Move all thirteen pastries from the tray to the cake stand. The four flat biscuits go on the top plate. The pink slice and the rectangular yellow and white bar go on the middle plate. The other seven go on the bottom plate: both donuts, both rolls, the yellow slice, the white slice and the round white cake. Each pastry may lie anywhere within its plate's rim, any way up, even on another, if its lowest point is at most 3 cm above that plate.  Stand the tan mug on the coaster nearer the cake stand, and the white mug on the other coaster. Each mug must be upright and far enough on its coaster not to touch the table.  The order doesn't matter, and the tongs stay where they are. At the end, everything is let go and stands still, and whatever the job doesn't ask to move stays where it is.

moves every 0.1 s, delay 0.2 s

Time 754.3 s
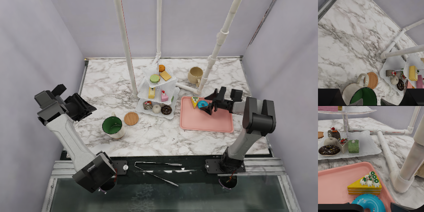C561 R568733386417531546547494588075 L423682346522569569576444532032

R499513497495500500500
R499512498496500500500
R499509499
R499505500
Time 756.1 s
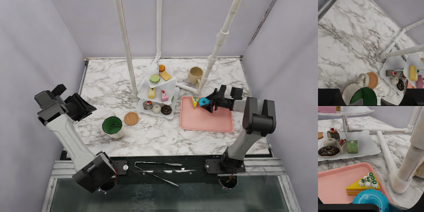C561 R568731386417533545547497588059 L423682346522569569576444532032

R486481489499510500495
R481499482493511501495
R471511475489514503505
R469509482493519503500
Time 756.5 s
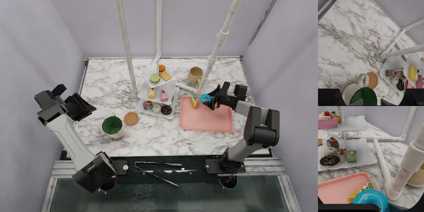C561 R567721385420533550551493586059 L423682346522569569576444532032

R465502483496521504500
R465501484496523506500
R474502487496522506500
R477505488496522506500
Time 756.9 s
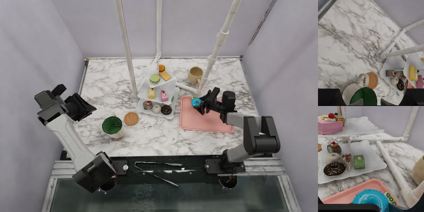C561 R553722379425531559559492580059 L423682346522569569576444532032

R477506489498522505500
R481506490499520504500
R482505490500520505500
R481504491501520506500
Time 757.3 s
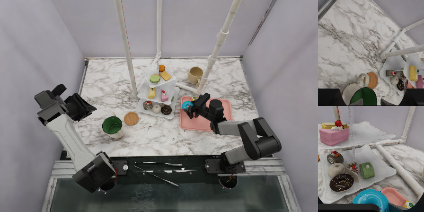C561 R539722374432527568570495571059 L423682346522569569576444532032

R484505491500518505500
R486500494500517505500
R484493498501518506500
R477485501503517508500
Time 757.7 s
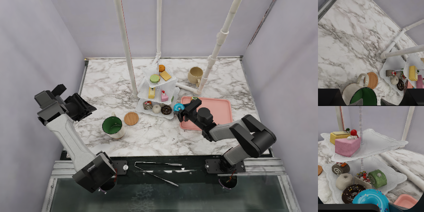C561 R528722370439520577578496563059 L423682346522569569576444532032

R485483506504514508500
R484479515505511509500
R479481519504508509500
R469481519504504509500
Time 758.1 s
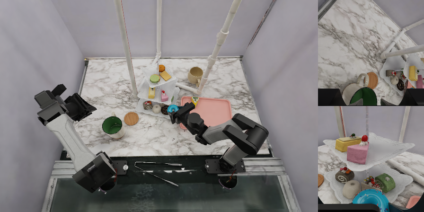C561 R520720368447516583584498554059 L423682346522569569576444532032

R477483513503503508500
R488497512502502505500
R495509511501502503500
R497517512
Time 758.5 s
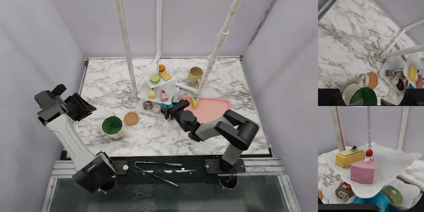C561 R512716373449510586586502551059 L423682346522569569576444532032

R498514511
R498507511501500502500
R499503511
R500499509
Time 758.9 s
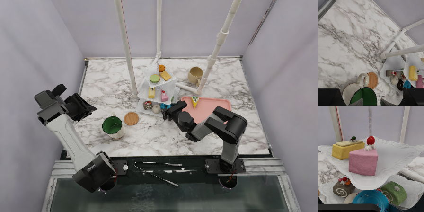C561 R510723375450511586586501550059 L423682346522569569576444532032

R501499504
R500498501501499501500
R501500499
R502503497499499500500
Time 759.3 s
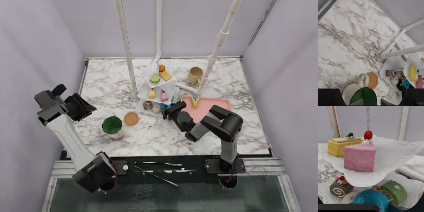C561 R510725376451510586587501550059 L423682346522569569576444532032

R503504496
R504503497
R504503497
R503503497
R503503497
R503503496
R503503497
R502501498
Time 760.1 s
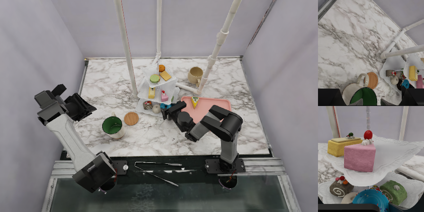C561 R510725376451511586587501550059 L423682346522569569576444532032

hold
hold
hold
hold
hold
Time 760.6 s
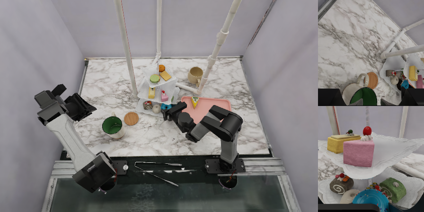C561 R511726375450512586587502550059 L423682346522569569576444532032

R500499500500500500516
R500499500500500500516
R500489499501500501510
R500480497503499502500
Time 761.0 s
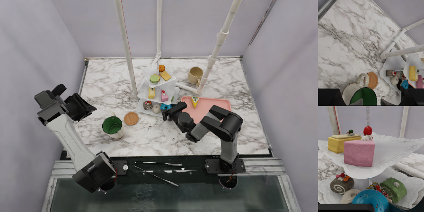C561 R511726375450512586587502550070 L423682346522569569576444532032

R503471495503500503500
R505467495503501503500
R510466490501502502500
R514466485500503501500
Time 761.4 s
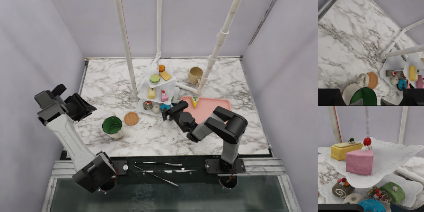C561 R512721375450509586586503550075 L423682346522569569576444532032

R522483482498506500500
R529500484497510500500
R532518486494512498500
R539518495493513497495
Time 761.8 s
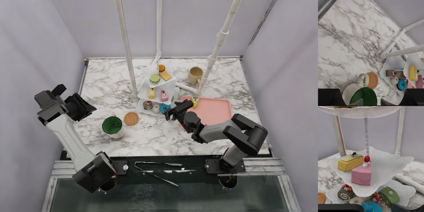C561 R516712370451509586587504549075 L423682346522569569576444532032

R543507504495514499495
R545499511496515501495
R534498511498513501500
R535501509497512499495
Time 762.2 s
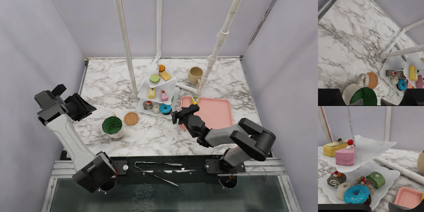C561 R527718367460517590592504540068 L423682346522569569576444532032

R540504508496513498493
R546504509496514498492
R546504508496514498500
R544505506496513498500
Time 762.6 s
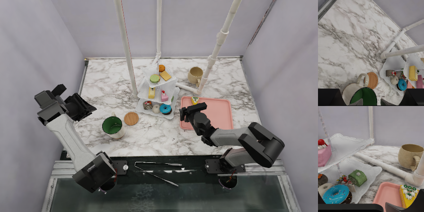C561 R539719370472521593596505528055 L423682346522569569576444532032

R539504505497512498500
R530503509498509498500
R522503512498507498500
R517504513497505497500
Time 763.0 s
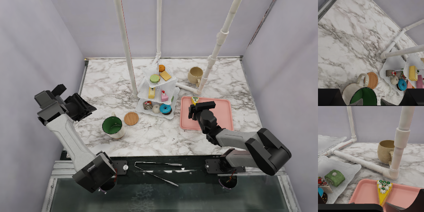C561 R552720372485525596599504514056 L423682346522569569576444532032

R509504510497503497500
R503503510498501497500
R499501511499500498500
R499501512
